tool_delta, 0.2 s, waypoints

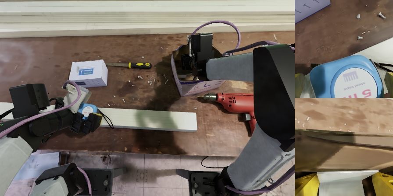R 194 519 421, 16 67 73, 97 -23 0, 62. L -230 486 169, 25 83 50, 90 -1 -44, 94. Camera 552, -2 91 41, 100 3 0

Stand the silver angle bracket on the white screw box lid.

R506501490500502501496 L500500500500500500501
